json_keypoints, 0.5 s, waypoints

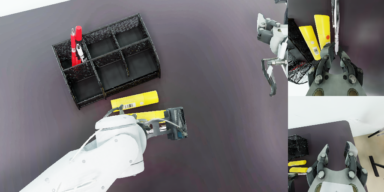R 522 -358 213, 82 -12 -56, -15 -99 -1, 51. L 398 -34 14, 25 -20 -95, -96 8 -27, 8. Camera 221 0 914, 28 -8 -96, -26 -97 0
{"right": {"points": [423.5, -343.2, 280.2, 527.1, -323.0, 213.0, 516.3, -393.2, 212.7]}, "left": {"points": [368.1, -10.3, 127.9, 384.2, -32.8, 10.3, 411.5, -35.1, 17.9]}}

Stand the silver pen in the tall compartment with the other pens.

{"right": {"points": [423.2, -342.8, 279.8, 526.6, -322.7, 212.4, 516.0, -392.3, 212.1]}, "left": {"points": [373.4, -3.9, 166.3, 396.7, -23.8, 49.8, 415.5, -27.1, 55.9]}}
